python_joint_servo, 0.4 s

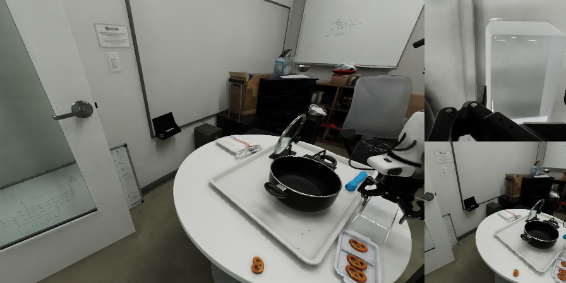R joints -23 45 2 -143 2 186 -107, 369 -137 53, 0 1 -100, -99 11 0, 90. Camera 476 533 532, 62 -63 -47, -71 -70 -1
arm.servo_j([-0.399, 0.777, 0.034, -2.493, 0.032, 3.242, -1.875])
arm.gripper.move(0.090)

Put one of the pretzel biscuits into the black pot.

arm.servo_j([-0.394, 0.766, 0.034, -2.500, 0.034, 3.239, -1.872])
